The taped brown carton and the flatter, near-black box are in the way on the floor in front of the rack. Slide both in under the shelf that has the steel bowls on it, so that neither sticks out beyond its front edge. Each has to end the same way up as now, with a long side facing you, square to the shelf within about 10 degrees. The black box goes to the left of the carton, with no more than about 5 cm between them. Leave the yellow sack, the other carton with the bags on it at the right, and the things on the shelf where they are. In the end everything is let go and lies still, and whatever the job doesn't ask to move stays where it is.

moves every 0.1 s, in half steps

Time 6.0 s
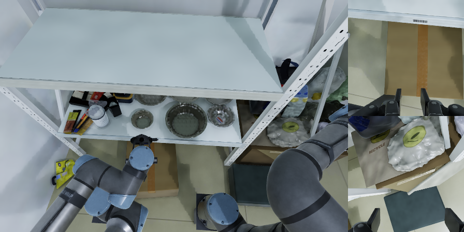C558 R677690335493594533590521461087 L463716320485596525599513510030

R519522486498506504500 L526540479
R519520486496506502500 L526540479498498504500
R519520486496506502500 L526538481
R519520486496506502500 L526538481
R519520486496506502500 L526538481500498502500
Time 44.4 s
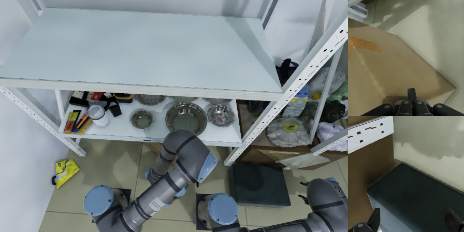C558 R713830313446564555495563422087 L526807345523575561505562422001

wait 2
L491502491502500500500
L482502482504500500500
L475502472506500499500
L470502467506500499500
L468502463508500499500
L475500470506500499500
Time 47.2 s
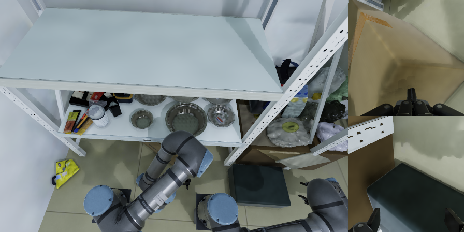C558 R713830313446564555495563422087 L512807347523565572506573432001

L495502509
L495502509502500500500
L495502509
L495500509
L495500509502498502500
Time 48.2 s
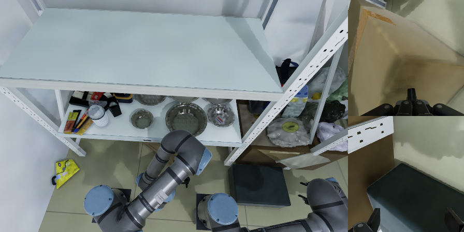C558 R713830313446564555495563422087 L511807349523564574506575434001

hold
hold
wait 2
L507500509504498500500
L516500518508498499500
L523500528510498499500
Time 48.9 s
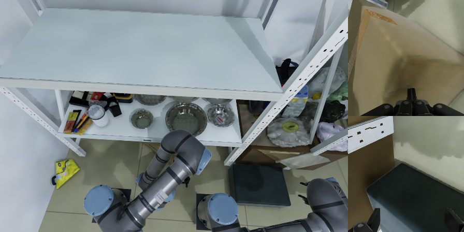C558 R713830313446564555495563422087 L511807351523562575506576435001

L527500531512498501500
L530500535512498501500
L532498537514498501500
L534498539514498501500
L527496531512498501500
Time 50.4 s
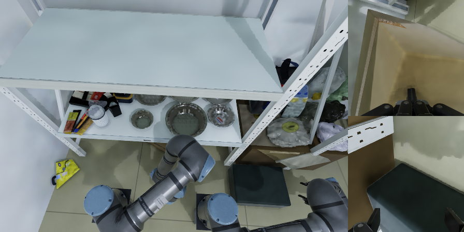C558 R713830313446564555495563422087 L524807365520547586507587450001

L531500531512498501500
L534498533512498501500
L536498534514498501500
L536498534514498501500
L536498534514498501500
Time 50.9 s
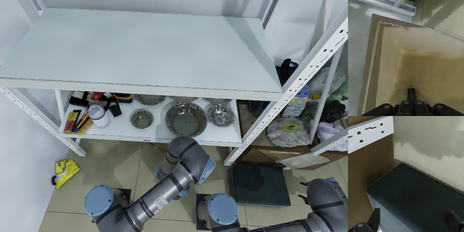C558 R713830313446564555495563422087 L529807370519541589507590457001

L529498527510498501500
L529500527510498501500
L531500527510498501500
L533500529510498501500
L535500529510498501500
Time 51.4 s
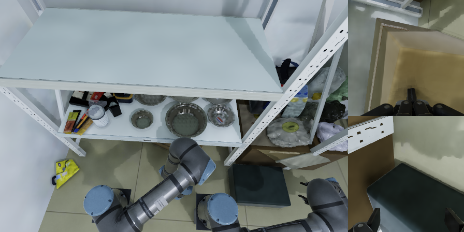C558 R713830313446564555495563422087 L534807375518536592508592462001

L537498530510498501500
L539498530510498501500
L540498532510498501500
L531498525508500501500
L531500525508500501500
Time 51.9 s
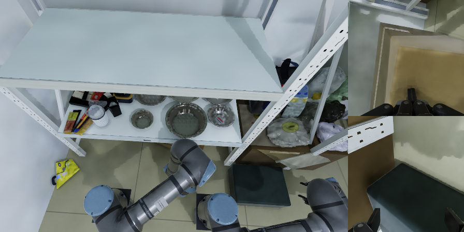C558 R713830313446564555495563422087 L539806379517531593508594467001

L531500525508498501500
L533500529510498501500
L535500531510498499500
L536498533510498499500
L536498533510498501500
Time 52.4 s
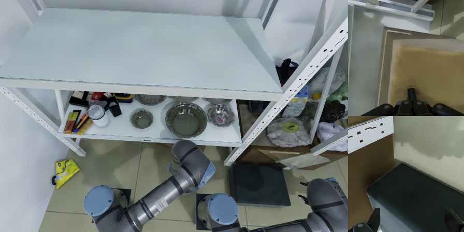C558 R713830313446564555495563422087 L544806383516527595508596472001

L536498534510498501500
L529500527508498501500
L529500527508498501500
L527500529506498501500
L529500531506498501500
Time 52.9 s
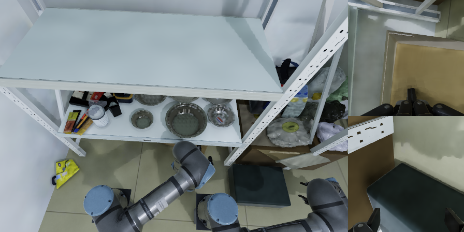C558 R713830313446564555495563422087 L548806388515522596508597476001

L530498535506498501500
L530498537508498499500
L530498539508496499500
L528498537508496499500
L523500532506496501500
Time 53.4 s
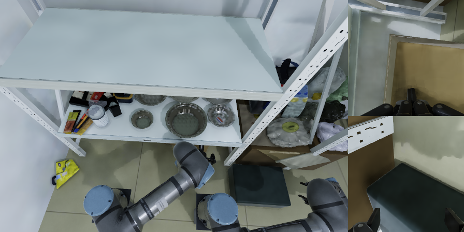C558 R713830313446564555495563422087 L553806393514519597508598480001

L519500530
L517500528
L515500529
L515500527502498500500
L513500527
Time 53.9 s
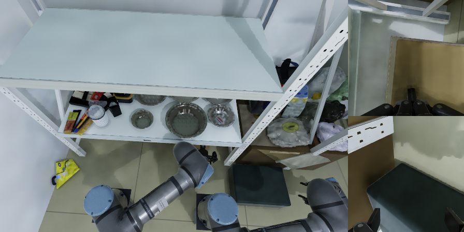C558 R713830313446564555495563422087 L556806397513517598508598482001

L512500523
L510500521
L510502519502498500500
L510502517
L508502517
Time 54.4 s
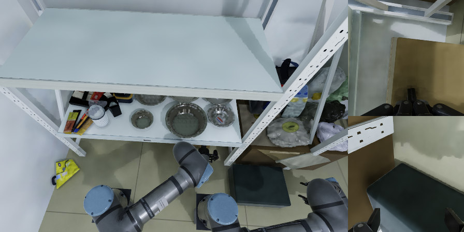C558 R713830313446564555495563422087 L558806400512516598508598483001

L508500515
L505500514
L505500514
L505500512
L505500510
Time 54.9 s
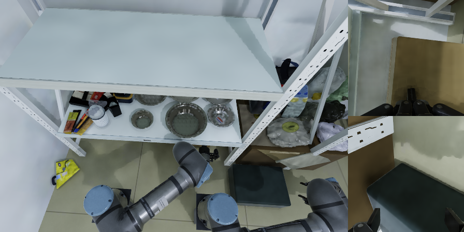C558 R713830313446564555495563422087 L559806402512516598508598483001

L503500510502500500500
L503500510
L503502510
L503500510
L503500510
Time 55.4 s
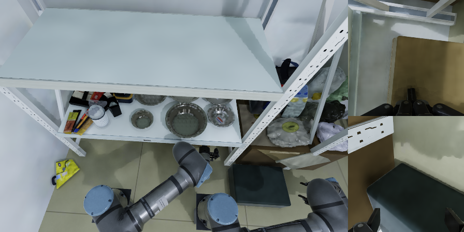C558 R713830313446564555495563422087 L559806403512515598509598484001

L503500508
L505502508
L505502508
L505502508
L503500506
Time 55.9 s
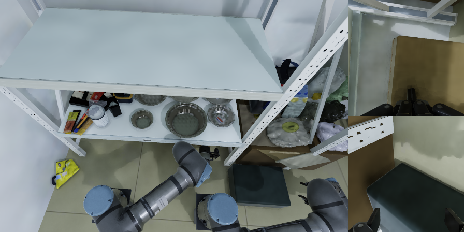C558 R713830313446564555495563422087 L560806404512515598509598484001

L501500506
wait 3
R494510503 L496502496
R489520507 L493504489498498498500
R483530510 L488506483
R477538512502502500500 L486506477494498497500
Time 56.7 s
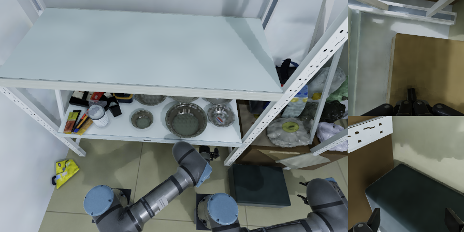C558 R713831313446564555495563422087 L559807404512515598509598484001

R475540515 L485506475494500497500
R479534512 L490502479494500497500
R479534512 L492496479496500496500
R477536512 L492496477493500495500
R475538513 L489496475493500495500
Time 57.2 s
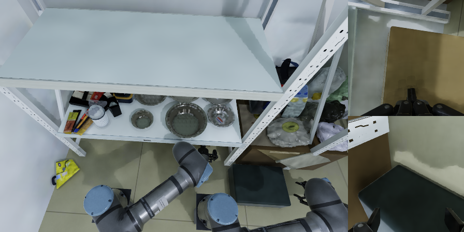C558 R710836315447564556495563423087 L556809400512519598510598480001

R473540513 L487498473493500495500
R473542515 L487498471493500495500
R477534512 L490496477493500495500
R477532510 L489496473493500495500
R475530509 L485496471491500493500
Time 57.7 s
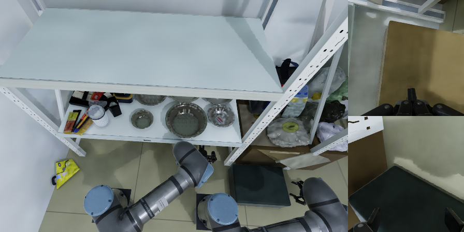C558 R706841317447564556495564423087 L554809396512522597512597477001

R473530507502500500500 L482496466489500493500
R471530507 L480496464487500491500
R471530507 L480496462487500491500
R477524506 L485496469489500493500
R470520505 L485496469489500493500
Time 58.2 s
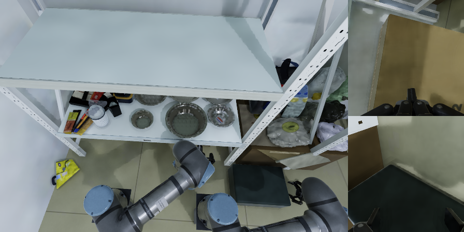C558 R702846318447563557495564423087 L550810391513528595516594471001

R464514504 L483494468487500493500
R458510502 L480494466487500491500
R454506503 L478492462485500491500
R456502505 L478492462485500490500
R454500505 L478492460483500490500
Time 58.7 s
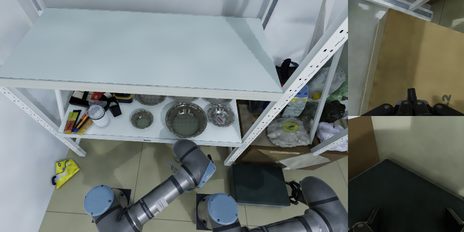C558 R696848318447563557495564423087 L546810386514534593519591464001

R462500504 L485494469487500493500
R462500504498498500500 L485492471487500493500
R462498504 L485492475489498493500
R458496504 L485490473487498493500
R456496505 L485490473487498493500
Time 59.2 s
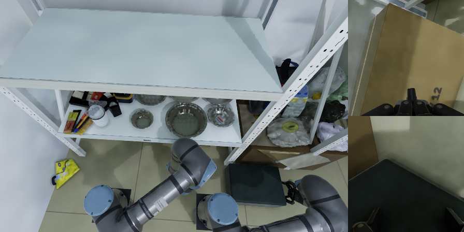C558 R690848318447563556495564423087 L543810381514540591523588458001

R454496505 L483490472487498491500
R452496505 L483490472487498491500
R452496505 L483490472487498491500
R452496505498500500500 L483490472487498491500
R452496505 L483490474485498493500
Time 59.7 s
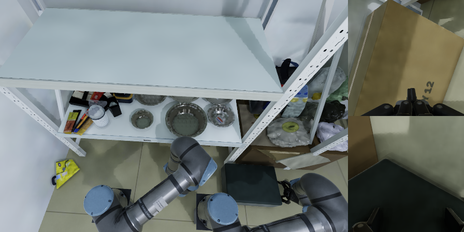C558 R683848319447564555495563423087 L540810377515545588527584452001

R452496505 L481488474485498493500
R452496505 L481488474483498494500
R450496505498500500500 L481486472483498492500
R450496505 L481486472483498492500
R450496505496500500500 L481486472485496491500
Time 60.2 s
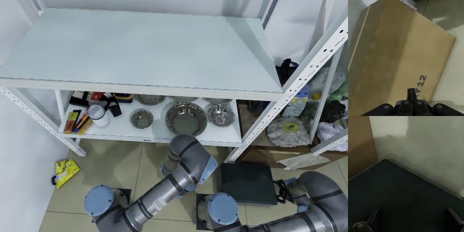C558 R676848319446564555495562422087 L537809373516552584529579446001

R450496505 L481486472485496491500
R458496504 L483488476487496493500
R458496504 L484486478485496493500
R458498504 L484486478485496493500
R456498505498500500500 L484484478485496493500
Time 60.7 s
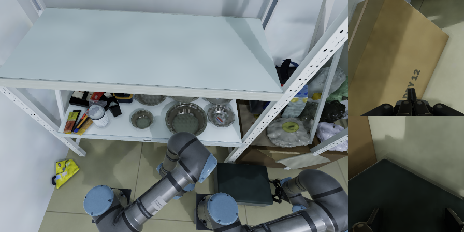C558 R668848320446565554495561421087 L534808368516558580533573440001

R454498505 L481484476485496493500
R452496505496500500500 L481484476483496494500
R452496503 L481484474483496494500
R450496503 L481484474483496494500
R460498502 L486486479487498493500
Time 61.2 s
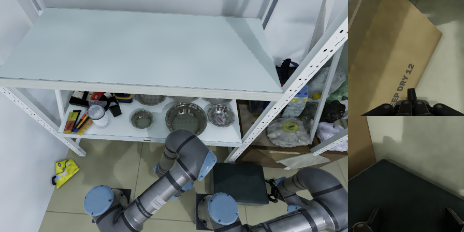C558 R661848320446566553495560420087 L531806364517564575537566435001

R460498504496498500500 L486484479487496493500
R460498504 L486484479485496495500
R456498505 L484482480485496495500
R454498505496500500500 L482480478483496496500
R452498503 L482480478483496494500
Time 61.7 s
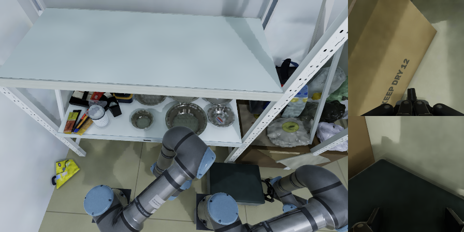C558 R655848321446566552495559419087 L529805361517569571539561431001

R452496503496500500500 L481480476483494494500
R460496502 L486482479485496495500
R458496504496500500500 L486482479485494495500
R458498504496500500500 L486482479485494495500
R456498505494500501500 L484480480483494496500
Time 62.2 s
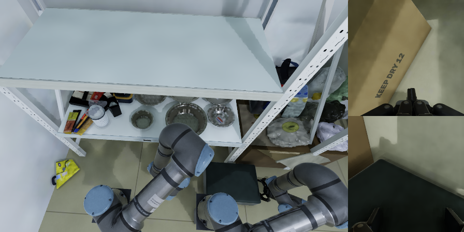C558 R648848321446567550495557418087 L526803358517574565543554427001

R454498505 L482480480483494496500
R452498503494498503500 L482478478483494496500
R456498503 L484480480483496496500
R456498503 L484480480483496496500
R454498505496500500500 L484480480483494496500
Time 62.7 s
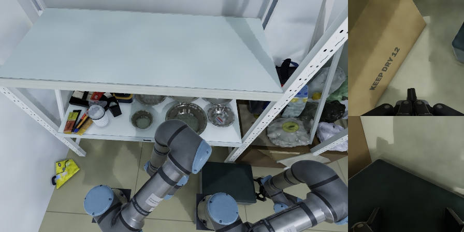C558 R642848321445568548495555417087 L523801355517579559545547424001

R454498505496500500500 L484478480483494496500
R452498505494500501500 L482478480483494496500
R450498503 L482476478483494496500
R460498502 L486480483486494497500
R460498502496500500500 L486480483486494497500
